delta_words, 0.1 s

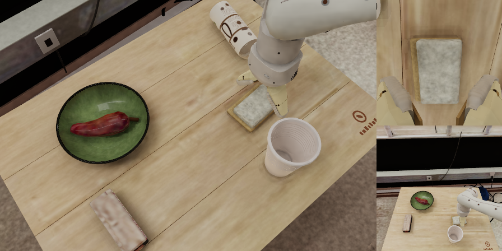R 168 648 406, 0 100 1, 68 0 -73, 107. Camera 704, 1 89 46, 100 -1 0

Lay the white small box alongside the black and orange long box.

R right 1 down 2 near 1 tipaway 0 open 1
